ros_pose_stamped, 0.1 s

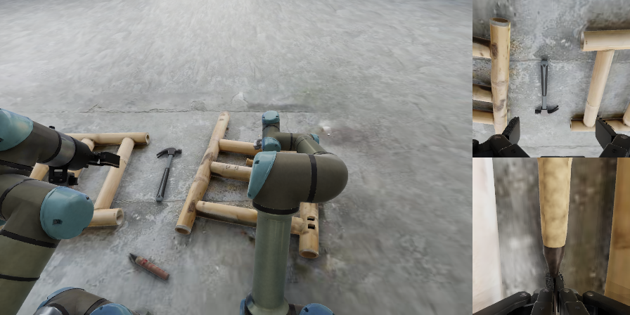R 699 -250 28, -2 -14 -99, 98 -20 1, 4. L 381 338 421, 49 1 -87, -2 100 1, 88. Camera -55 -69 935, 67 1 -75, 0 -100 -1
right_pose: {position: {x: 0.6985, y: -0.2502, z: 0.0278}, orientation: {x: 0.773, y: 0.631, z: -0.053, w: 0.047}}
right_gripper: {position: 0.0043}
left_pose: {position: {x: 0.3812, y: 0.3384, z: 0.4212}, orientation: {x: -0.007, y: 0.968, z: 0.005, w: 0.253}}
left_gripper: {position: 0.0876}

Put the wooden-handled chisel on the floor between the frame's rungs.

right_pose: {position: {x: 0.6976, y: -0.2495, z: 0.0241}, orientation: {x: 0.773, y: 0.631, z: -0.053, w: 0.047}}
right_gripper: {position: 0.0259}
